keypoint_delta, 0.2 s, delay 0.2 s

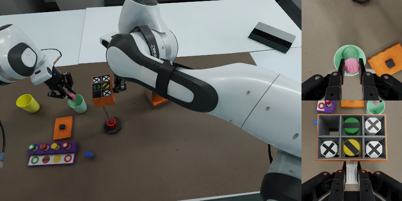R -136 536 376, -35 93 -8, -18 2 98, 19. L -377 661 424, 25 97 -9, -33 0 -94, 26. Camera 810, 0 86 51, 100 0 0

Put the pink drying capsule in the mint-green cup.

R499500500498500519504499481 L500503506503501522487502474
